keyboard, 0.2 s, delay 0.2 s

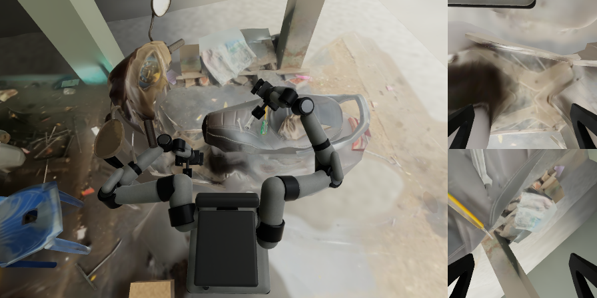R 151 794 683, -25 77 59, -78 -53 35, 89. L -189 1080 487, 0 100 -2, -100 0 -2, 89. Camera 975, -2 88 47, 100 2 0

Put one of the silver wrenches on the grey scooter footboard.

R> a16 f18 s5 k2 l5
